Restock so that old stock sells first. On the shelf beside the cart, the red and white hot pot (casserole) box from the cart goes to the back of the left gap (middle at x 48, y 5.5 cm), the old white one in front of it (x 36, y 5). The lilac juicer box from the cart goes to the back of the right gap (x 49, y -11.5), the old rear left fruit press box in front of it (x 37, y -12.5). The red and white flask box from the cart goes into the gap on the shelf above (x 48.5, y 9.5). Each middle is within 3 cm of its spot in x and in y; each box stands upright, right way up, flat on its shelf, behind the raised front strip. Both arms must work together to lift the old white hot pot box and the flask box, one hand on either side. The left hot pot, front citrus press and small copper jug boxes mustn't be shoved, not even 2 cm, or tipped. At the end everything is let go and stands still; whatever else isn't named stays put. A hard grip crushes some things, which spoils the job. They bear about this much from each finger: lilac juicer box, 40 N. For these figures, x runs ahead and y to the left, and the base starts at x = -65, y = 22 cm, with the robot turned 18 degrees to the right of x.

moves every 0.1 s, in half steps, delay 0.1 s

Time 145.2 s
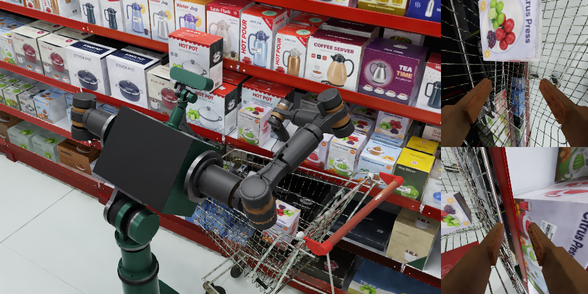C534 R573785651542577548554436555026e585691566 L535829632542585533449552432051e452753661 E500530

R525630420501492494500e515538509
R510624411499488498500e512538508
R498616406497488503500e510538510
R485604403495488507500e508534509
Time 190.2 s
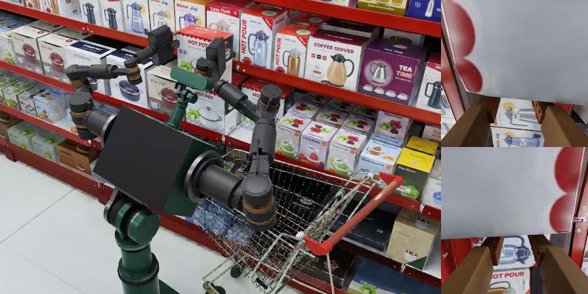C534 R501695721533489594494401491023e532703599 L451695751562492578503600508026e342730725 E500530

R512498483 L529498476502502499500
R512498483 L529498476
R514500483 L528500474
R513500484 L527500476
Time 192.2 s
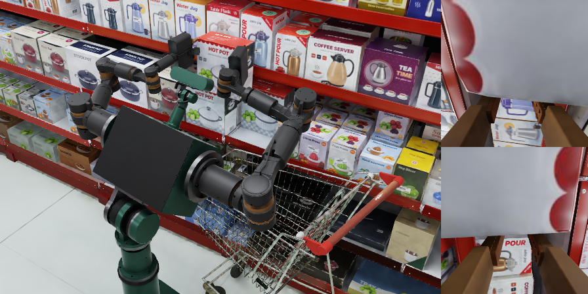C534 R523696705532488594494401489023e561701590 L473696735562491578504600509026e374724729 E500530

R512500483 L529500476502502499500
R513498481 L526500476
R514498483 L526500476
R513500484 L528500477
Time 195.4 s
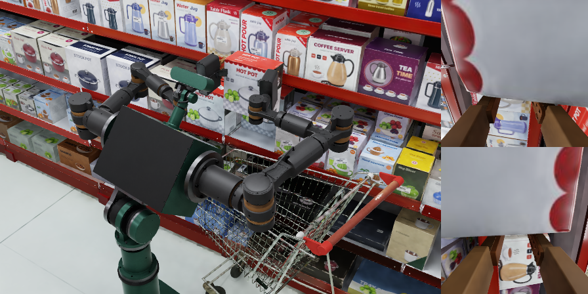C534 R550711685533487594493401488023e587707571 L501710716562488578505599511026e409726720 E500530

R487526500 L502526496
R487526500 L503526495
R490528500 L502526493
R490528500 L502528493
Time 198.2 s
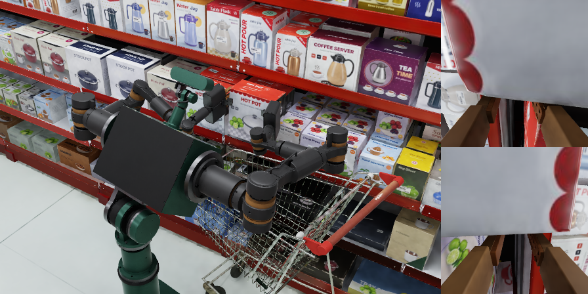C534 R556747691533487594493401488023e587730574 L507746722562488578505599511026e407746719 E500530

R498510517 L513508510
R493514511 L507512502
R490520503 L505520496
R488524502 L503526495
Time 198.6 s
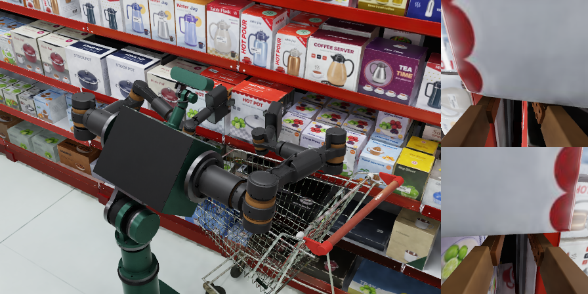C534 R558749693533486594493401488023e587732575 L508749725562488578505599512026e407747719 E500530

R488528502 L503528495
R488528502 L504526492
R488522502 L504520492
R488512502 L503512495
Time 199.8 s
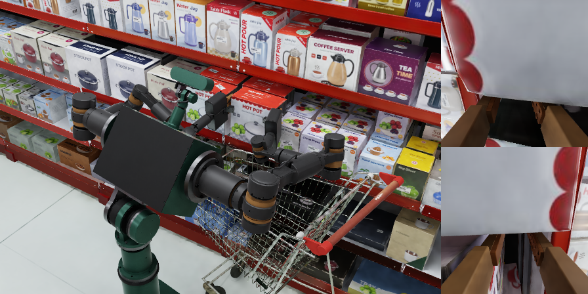C534 R558757693531486594492401488023e587737575 L508756724563487577505599512026e406751718 E500530

R511498488 L488498507
R511498491 L488500507
R495484478 L481486487
R479472465 L475472466
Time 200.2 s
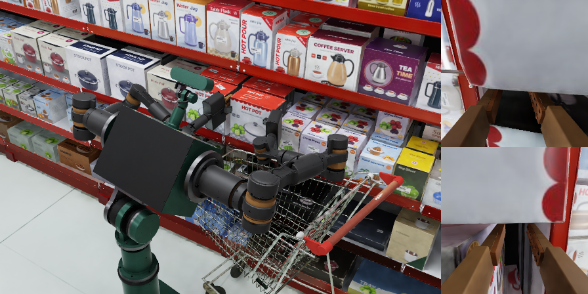C534 R557756690528486595493401487023e589736573 L506756723565488575505599512026e403751720 E500530

R465458448 L467458447
R458448436 L459446435
R454444435 L457444432
R454444435 L458446434
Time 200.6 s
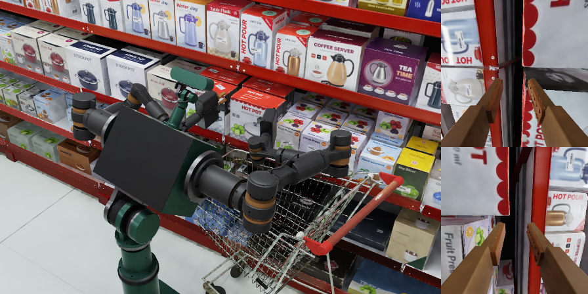C534 R551749680528486595493401488023e590732571 L499748714565487575505599512026e405750719 E500530

R472466463 L478468461
R491490492 L497492487
hold
hold
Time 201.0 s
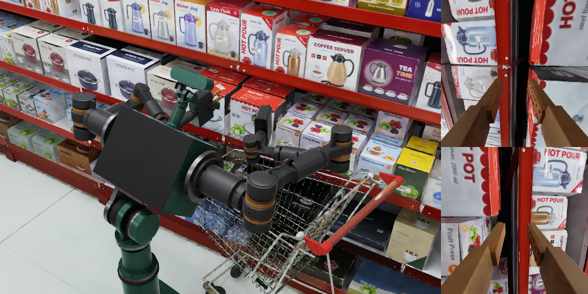C534 R545741672528486595493401487023e590726571 L494741705566487574506599511026e409749718 E500530

hold
R485470479502500499540 L486468477500500500540
R471440459502500499540 L473440458500500500540
R478456474500500500540 L485456469500502497537
R495486494500500500529 L498488491500502500526
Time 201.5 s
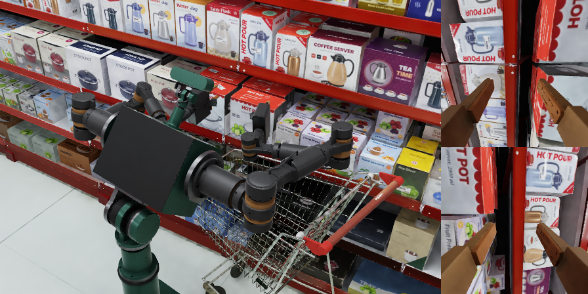C534 R543736668528486595492401487043e590724571 L490736702565488575505599512046e411747717 E500530

R500498500500500500517 L500500500500500500514
R500500500500500500506
hold
hold
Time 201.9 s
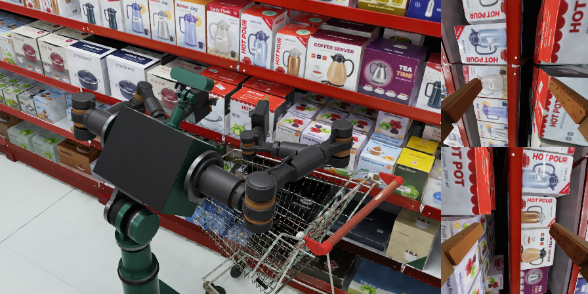C534 R541733667528485595493401487072e590722572 L490734700565487575506599512073e412746716 E500530

hold
hold
hold
hold
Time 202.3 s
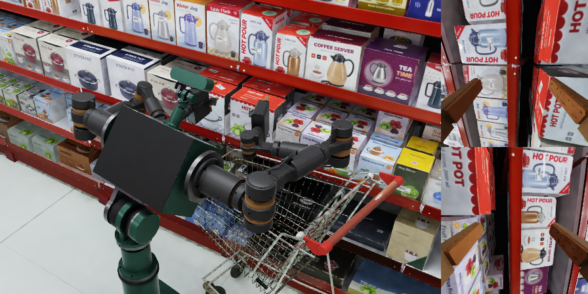C534 R541733667528485595493401487072e590722572 L490734700565487575506599512073e412746716 E500530

hold
hold
hold
hold
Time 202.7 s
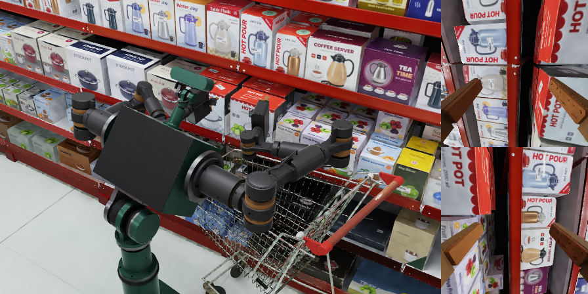C534 R541733667528485595493401487072e590722572 L490734700565487575506599512073e412746716 E500530

hold
hold
hold
hold
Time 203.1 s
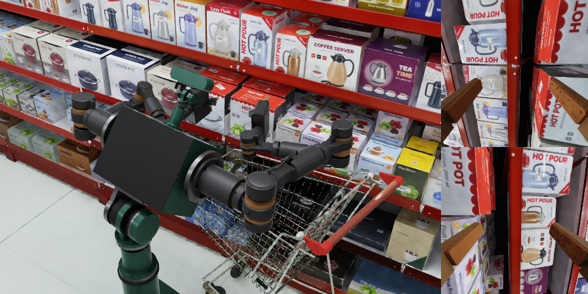C534 R541733667528485595493401487072e590722572 L490734700565487575506599512073e412746716 E500530

done
